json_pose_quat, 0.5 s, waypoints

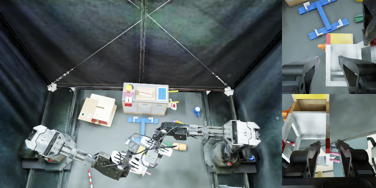R -50 -57 188, -45 20 -87, -42 -91 1, 32. L -45 43 194, 44 -22 -87, -43 -91 1, 33. Camera -214 14 1245, 44 -1 -90, 2 -100 2
{"right": {"position": [-0.050, -0.057, 0.188], "rotation": [0.051, -0.943, 0.209, 0.252], "gripper": 0.032}, "left": {"position": [-0.045, 0.043, 0.194], "rotation": [0.060, 0.944, -0.210, 0.249], "gripper": 0.033}}

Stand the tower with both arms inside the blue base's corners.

{"right": {"position": [-0.050, -0.057, 0.191], "rotation": [0.052, -0.943, 0.212, 0.252], "gripper": 0.000}, "left": {"position": [-0.045, 0.043, 0.192], "rotation": [0.058, 0.944, -0.210, 0.249], "gripper": 0.000}}
